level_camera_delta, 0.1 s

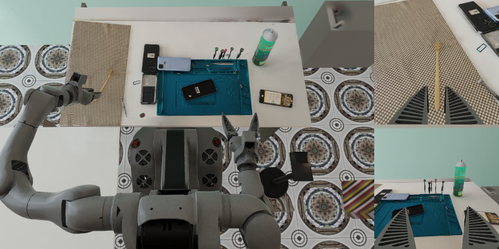R 217 1043 376, 1 36 93, 100 0 0, 119. L -424 1202 549, 18 87 46, 92 1 -38, 35. Camera 1244, 1 95 31, 100 -1 0

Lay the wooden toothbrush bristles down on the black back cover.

R500500500500500500499 L503504504501500499499
